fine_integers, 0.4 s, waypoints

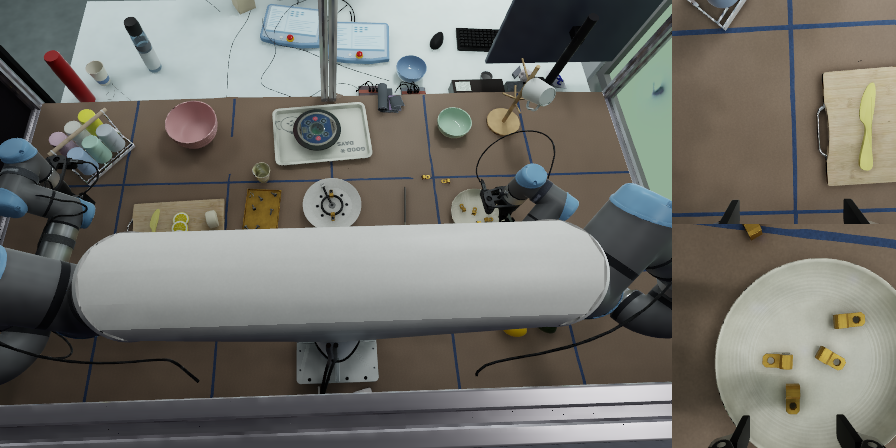R 407 -594 48, 0 0 -100, 99 11 0, 78. L 390 809 215, -13 2 -99, -4 -100 -2, 88. Camera -165 23 1438, 37 -2 -93, -4 -100 1
40659,-59391,4783,20878,23410,5,7756,39040,80902,21475,-31164,677,1977,8774

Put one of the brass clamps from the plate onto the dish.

40733,-58485,3663,20805,23476,-20,2832,39041,80902,21476,-31163,677,1977,8774
